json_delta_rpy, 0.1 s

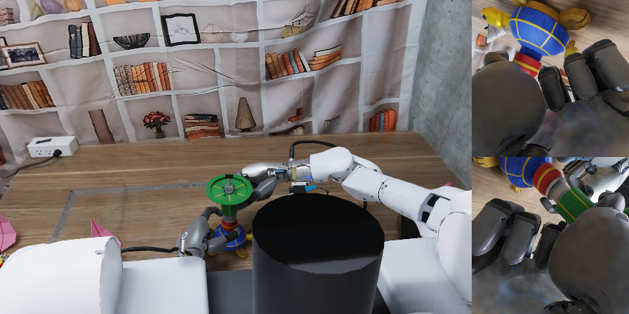R 508 7 142, -60 66 -45, -80 -53 28, 64, tips -40 -136 230, -36 -209 230, -7 -148 128, 12 -151 122, 32 -151 116. L 500 22 73, 48 -71 -51, 83 56 1, 59, tips -49 135 234, -49 205 233, -12 147 136, 10 150 133, 29 151 125. Camera -204 71 813, 80 -8 -59, -10 -99 0

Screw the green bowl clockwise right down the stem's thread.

{"right": {"position": {"x": -1.4, "y": 2.1, "z": -0.8}, "rotation": {"roll": 0.0, "pitch": 0.0, "yaw": 1.3}, "grip": 0.69}, "left": {"position": {"x": 1.7, "y": -1.4, "z": -0.7}, "grip": 0.64}}
